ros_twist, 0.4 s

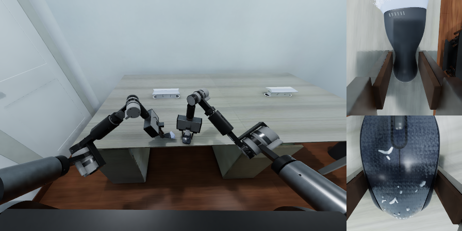R 603 -91 21, 1 0 -100, 22 98 0, 54. L 587 71 60, 4 -41 -91, -99 -11 0, 24. Base. Head 0 42. Camera 131 -1 625, 75 0 -66, 1 -100 0

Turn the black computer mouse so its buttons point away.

right_twist: {linear: {x: 0.001, y: -0.004, z: 0.001}, angular: {x: 0.00, y: 0.00, z: 0.21}}
right_gripper: {position: 0.048}
left_twist: {linear: {x: 0.000, y: 0.000, z: 0.000}, angular: {x: 0.00, y: 0.00, z: 0.00}}
left_gripper: {position: 0.017}
cmd_vel: {linear: {x: 0.000, y: 0.000}, angular: {z: 0.000}}
head: {pan: 0.00, tilt: 0.00}
